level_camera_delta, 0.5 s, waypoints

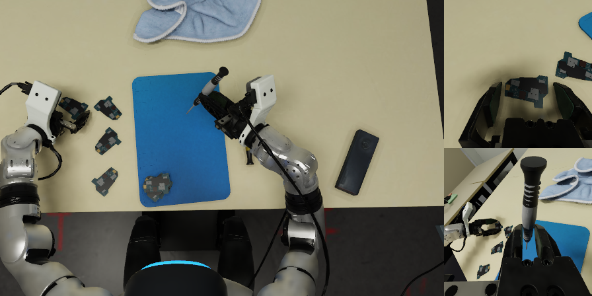R 34 688 226, -69 28 67, 71 48 52, 14. L -260 845 244, 32 65 69, 91 0 -42, 69. Camera 855, 9 98 18, 100 -9 0

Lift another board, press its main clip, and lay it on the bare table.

R500500500500500500486 L515475482498509501501
